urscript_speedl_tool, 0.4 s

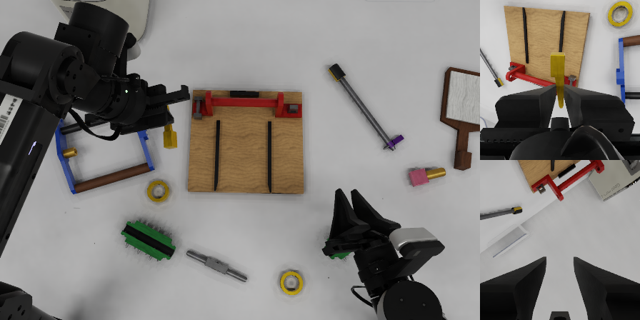R 168 585 85, -25 24 94, -81 -58 -7, 33. L -115 573 204, 40 91 9, -91 40 -5, 10. Camera 759, 0 97 24, 100 0 0

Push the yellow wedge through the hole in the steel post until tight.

speedl(in_tool([0.041, 0.080, -0.002, -0.08, 0.11, 0.32]), a=5) # right
rq_move(161) # right
speedl(in_tool([0.048, -0.107, 0.006, 0.12, 0.10, 0.07]), a=5) # left
rq_move(255) # left
